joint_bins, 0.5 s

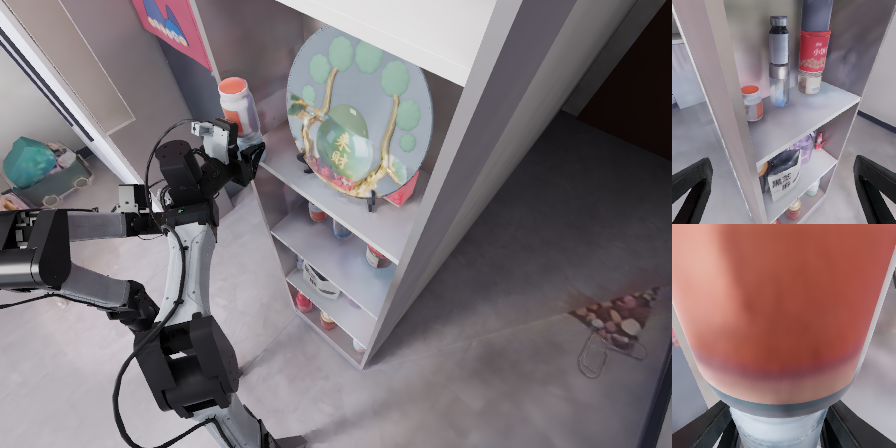R joints 56 111 98 4 43 5, 412 179 415, 97 22 -10, 22 -98 2, 51. L joints 45 80 24 0 77 55, 274 260 185, 77 -60 -19, -61 -79 1, 98. Camera 138 -305 921, 40 35 -85, 66 -75 0

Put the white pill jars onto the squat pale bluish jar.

146 105 73 159 142 131 100 128 128 128 128 128 128 255
